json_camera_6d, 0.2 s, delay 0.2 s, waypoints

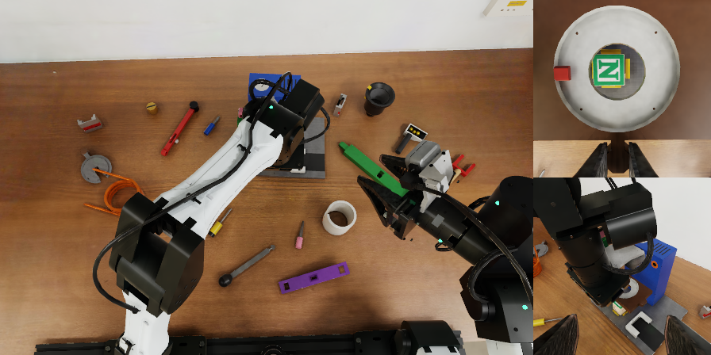R 164 -8 514, -65 -56 52, 74 -62 26, 51. L 20 -38 740, 0 14 99, 100 4 -1, 16. Camera 787, 1 -37 -93
{"right": {"position": [0.164, -0.008, 0.514], "rotation": [-0.181, -0.551, -0.814, 0.741, -0.621, 0.256], "gripper": 0.051}, "left": {"position": [0.020, -0.038, 0.740], "rotation": [0.045, -0.989, 0.139, 0.999, 0.044, -0.008], "gripper": 0.016}}

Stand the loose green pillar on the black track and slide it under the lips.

{"right": {"position": [0.164, -0.008, 0.514], "rotation": [-0.184, -0.558, -0.809, 0.744, -0.617, 0.256], "gripper": 0.051}, "left": {"position": [0.017, -0.037, 0.740], "rotation": [0.046, -0.989, 0.140, 0.999, 0.045, -0.008], "gripper": 0.000}}
